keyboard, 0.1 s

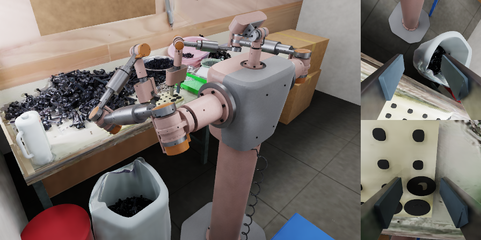R -33 706 1322, -9 99 5, 68 3 73, 46. L -129 644 998, 24 93 -27, -28 -19 -94, 47. Camera 740, 0 56 83, 100 0 0

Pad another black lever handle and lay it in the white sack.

L> a5 f1 w14 i1 q8 j1 x1
